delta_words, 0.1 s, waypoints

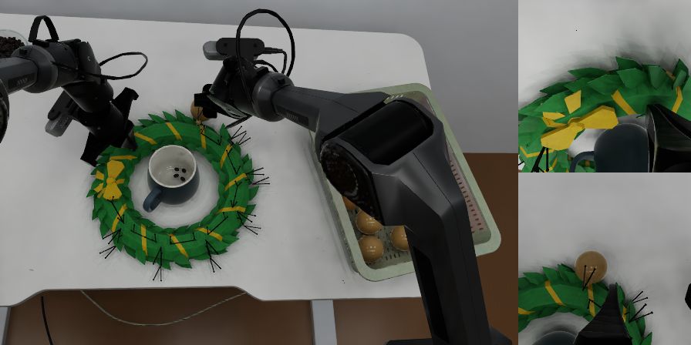R 52 734 466, 3 88 47, 100 -5 3, 68. L -139 805 409, 32 95 3, 42 -17 89, 0. Camera 850, 11 90 41, 99 -12 0

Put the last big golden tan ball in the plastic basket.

R left 67 down 23 tipaway 2 cw 6 tipleft 2 open 1 L left 3 down 10 near 4 tipnear 1 tipleft 1 open 1
